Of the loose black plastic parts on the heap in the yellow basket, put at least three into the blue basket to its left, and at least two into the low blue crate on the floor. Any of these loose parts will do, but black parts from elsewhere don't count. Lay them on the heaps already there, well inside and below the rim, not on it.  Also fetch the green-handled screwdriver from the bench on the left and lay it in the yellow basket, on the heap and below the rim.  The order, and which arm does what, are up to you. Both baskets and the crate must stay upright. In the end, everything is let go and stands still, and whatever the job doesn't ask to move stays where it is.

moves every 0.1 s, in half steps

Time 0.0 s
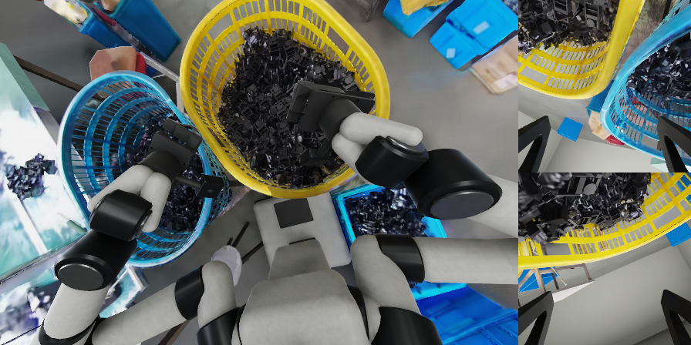C577 R510588296478561576408461504089e601585224 L438587273482581556437535430089e399569170

R511510512497498495464 L517504499496506501466
R521520521495494490464 L535508500493512502465
R535532536490490486476 L557514499488520505478
R543536543488488484500 L568514498486526504500
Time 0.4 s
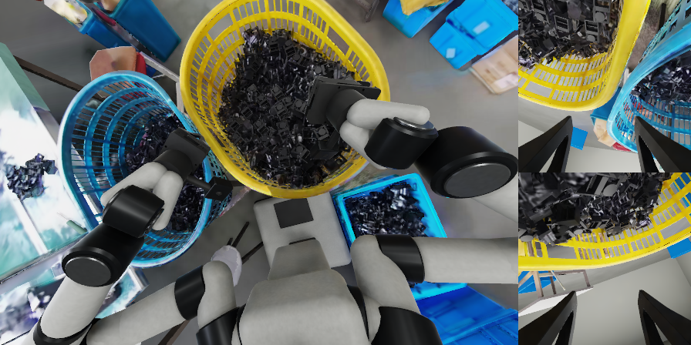C577 R513592300478566572406467502050e601586225 L443589272484583553432529432051e400566172

R552542549483486480500 L585518497482532505500e517460545
R550544549479482479500 L595524496479536506500e522456557
R545542543475478478500 L601540491475538507500
R539536537476474476500e485450541 L602548489475540507500
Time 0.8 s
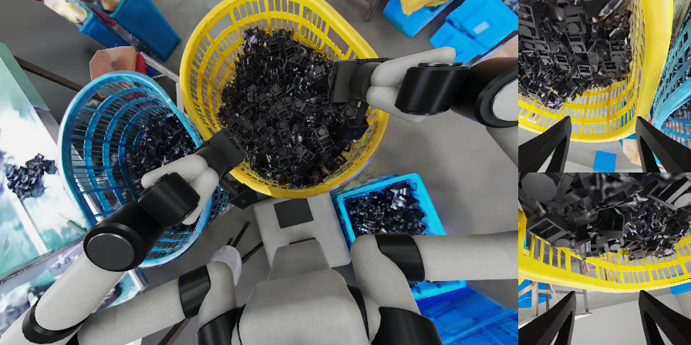C577 R527604311482581556402483494051e599583230 L463595271491590543415515450053e405555184

R533532529472472477500e477434547 L602546489477540506500
R528514523472470477500 L600548489478540504500
R521502521469470478500 L592554487477538501500
R516522509464470474500 L586560485477536501500
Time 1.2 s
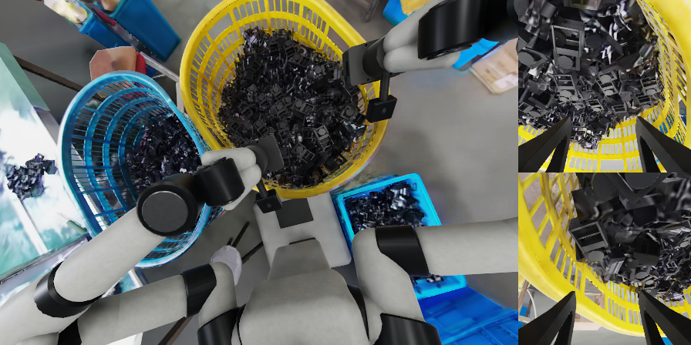C577 R534610316488594532403495477051e592571240 L481604269498595530404506473053e413548197

R512528502466472475500 L572558484479530500500e534500565
R506520500469476478500 L559554485482526499500e529510557
R500524500478482483500 L536548492488516498500
R498532499487486488500 L520542496494508498500
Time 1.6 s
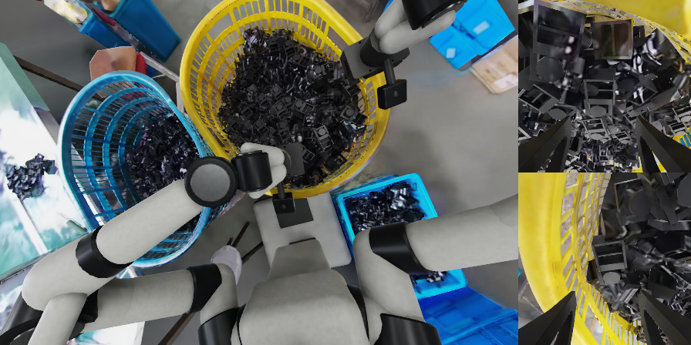C577 R537615317498599513406503465051e581562249 L491614266501598520401504487053e418548207

R499528496494492494500 L508522500
R499514496 L504510499
R496498499
R496496501
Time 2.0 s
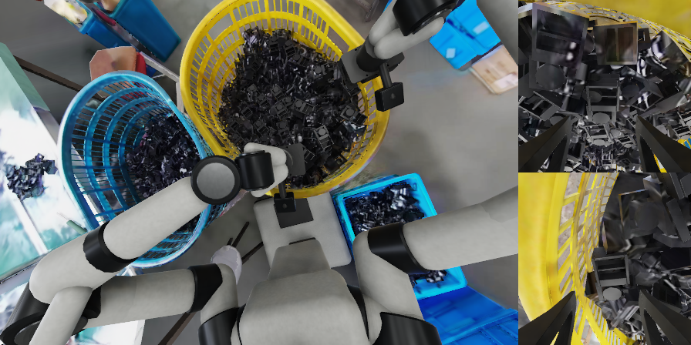C577 R537619316499599511407503463051e580564250 L492615266501598519401504488053e418549208

R496496499
R496496499
hold
hold
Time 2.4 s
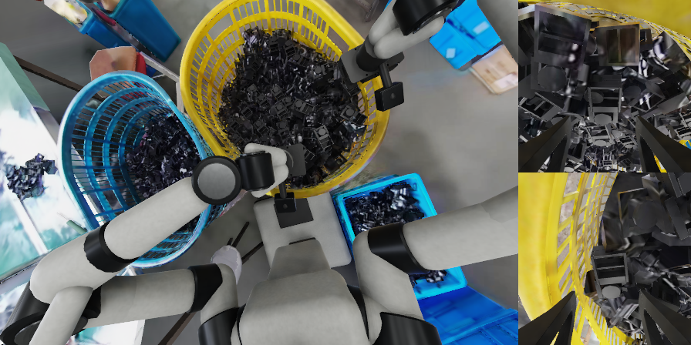C577 R537618316499599511407503463051e580564250 L492616266502598520401505488053e419549208

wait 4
R497512497498496499500 L497514501
R494522494498494499500 L497526501497500501500
R492536491496494501500 L498538499
R498542493 L503540499
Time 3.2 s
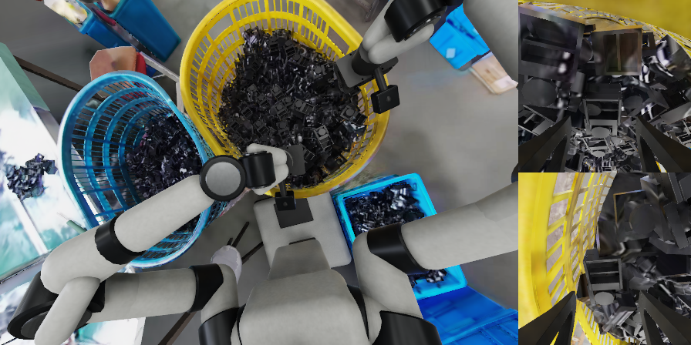C577 R535621316500599511409504459051e580566251 L492621267502598519401504488053e419550209

R499534496e500502500 L501532498
R501524498e500492500 L501522498
R501506503 L499510502
R501502503 L500504500
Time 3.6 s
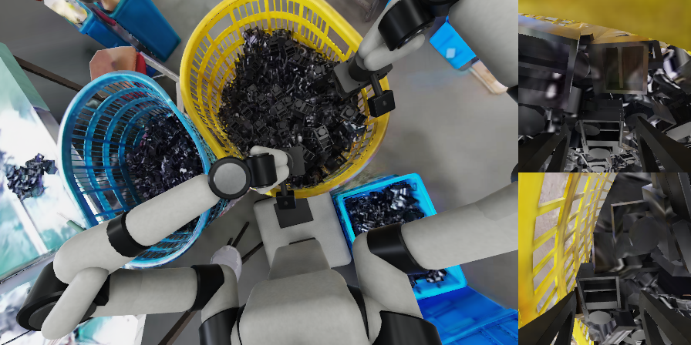C577 R535625315499600510409504458051e580566251 L492625267502598519401504488053e419552211

R504502501500502500460 L502502501500500500460
R504502501500502500460e498484499 L504500499500500500460
R504502501500502500461e498484499 L504500499500500500461
R501500503500500500470 L504498499500500500472
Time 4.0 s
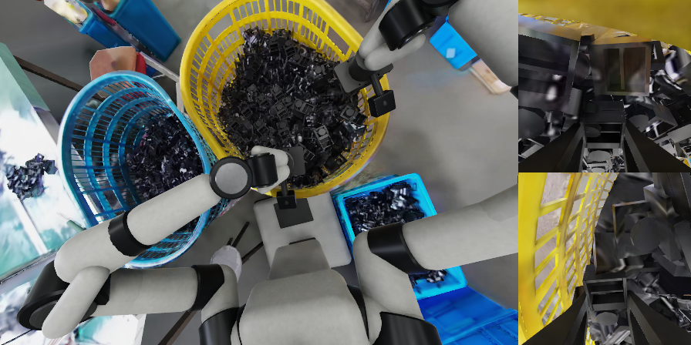C577 R535625315500599510409504458031e579564251 L492625267501598519401504488029e419552211

R501502503499500502470 L502498501500500500472
R501504498497500501470 L502498501500500500472
R501504498
hold
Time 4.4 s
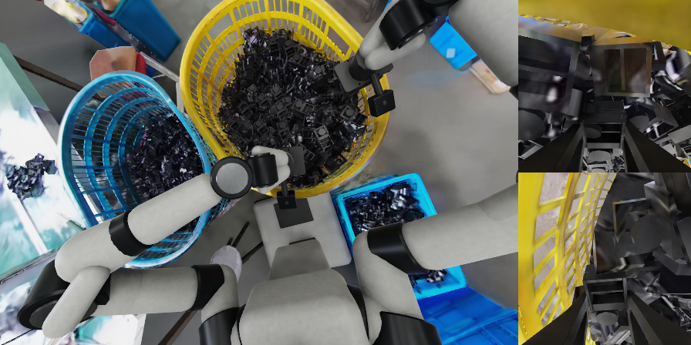C577 R535625315499600510409503458031e579565251 L492625267501598518401503488029e419552211

hold
hold
hold
R507476498501502498490 L496484499
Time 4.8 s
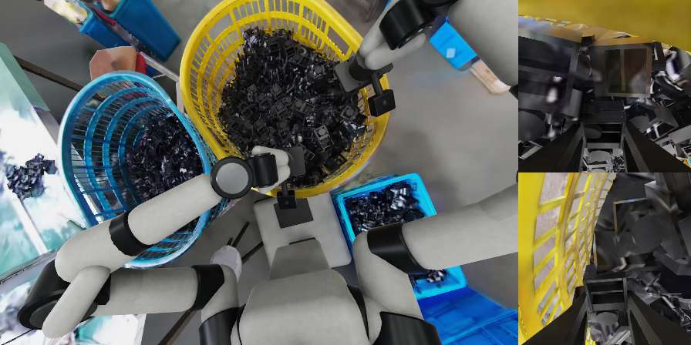C577 R536625315499600510409503459031e579563250 L492625267501598518401503488029e419551211

R512454495501502496490 L494470498
R523426486501504490490 L482452499
R534414479503508484490 L468440503503496499490
R559406466501514475490 L447434502503494497490
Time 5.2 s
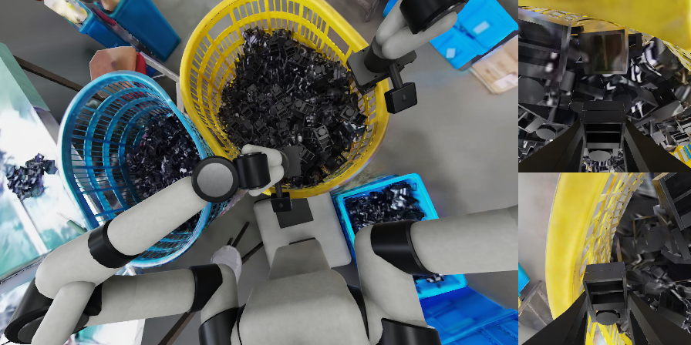C577 R543613312510599508407512464031e579551246 L488617266501598519401504488029e416550206

R570400455501518471490 L433434500505494497490
R591434442499524468490 L418436500505494497490
R597468429496526472490 L415440497505494497490
R594528426491530482490e517462445 L409446495506494495490
